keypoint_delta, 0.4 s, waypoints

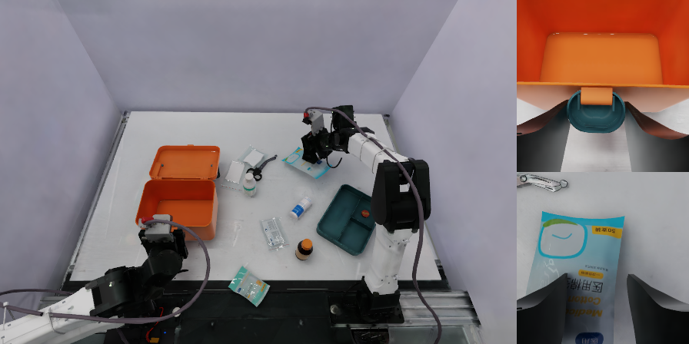R 197 762 599, -52 70 48, 70 3 71, 52. L -229 732 277, -2 33 94, 100 -1 2, 49. Camera 839, 1 83 56, 100 -2 0

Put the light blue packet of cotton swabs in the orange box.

R469475469549509560575511504 L501498501457508497544507499
